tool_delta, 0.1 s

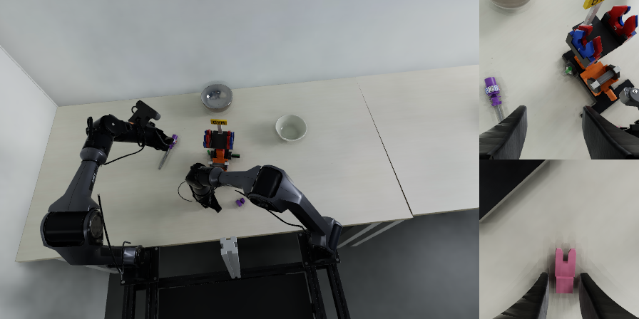R -141 985 347, -2 100 -2, 72 0 -69, 23. L -257 749 488, 42 81 41, 76 -7 -64, 46. Camera 998, -1 88 47, 100 1 0

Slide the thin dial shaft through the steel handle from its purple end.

R501501481500500501500 L500475528502488493501
